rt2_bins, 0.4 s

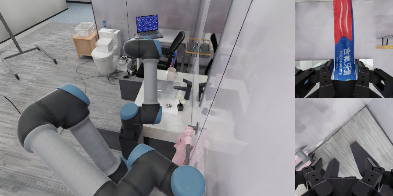R 324 -245 878, -1 0 -100, -64 -77 1, 85. L 193 991 796, 97 0 -23, 0 100 2, 43. Camera 269 -397 1557, -16 70 -69, 97 23 0

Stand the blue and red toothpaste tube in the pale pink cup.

0 128 128 128 128 128 128 0 134 127 70 129 148 128 245
